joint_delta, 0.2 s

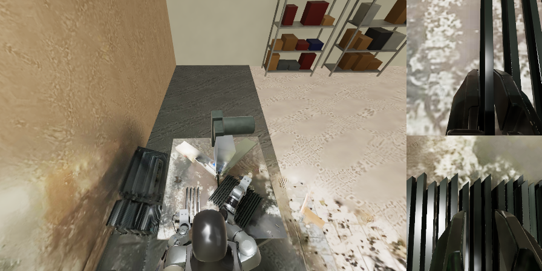R joints -80 19 -69 10 -49 67 -5, 367 -224 50, 44 -39 -81, -65 -76 1, 25. L joints 7 30 -12 -43 -51 47 45, 222 145 13, 73 2 -68, 3 -100 0, 12. Camera -53 14 1055, 66 1 -75, -1 -100 -3

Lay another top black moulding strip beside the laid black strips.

R500499501501501498500499 L500500500500500500500488
